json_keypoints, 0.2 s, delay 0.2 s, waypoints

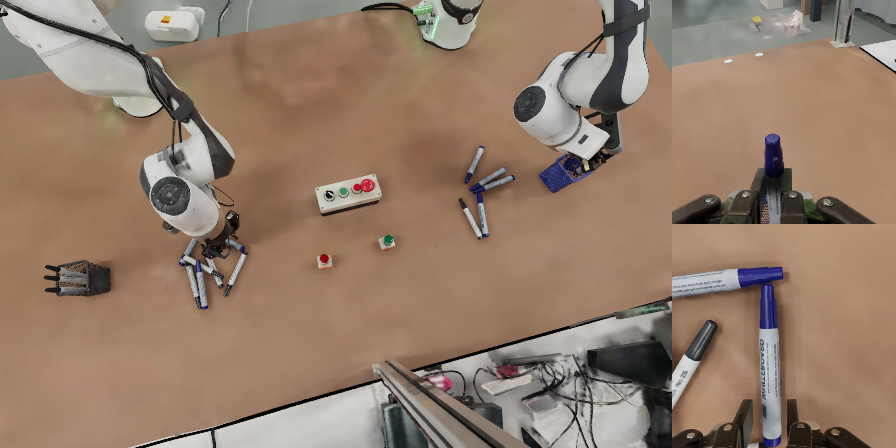R 552 -326 34, 0 0 -100, -74 67 0, 29. L 601 672 150, 28 78 -56, 94 -35 -2, 15. Camera 827 -93 951, -26 7 -96, 24 97 0
{"right": {"points": [551.5, -326.8, 153.7, 570.0, -343.1, 33.6, 533.5, -309.7, 33.7]}, "left": {"points": [567.8, 578.2, 217.6, 617.7, 665.5, 149.8, 585.2, 677.6, 150.5]}}

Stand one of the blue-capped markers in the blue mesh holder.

{"right": {"points": [552.6, -326.4, 144.6, 571.1, -343.2, 24.6, 534.0, -310.0, 24.6]}, "left": {"points": [569.3, 578.4, 199.0, 613.3, 668.7, 132.6, 594.6, 675.8, 132.9]}}
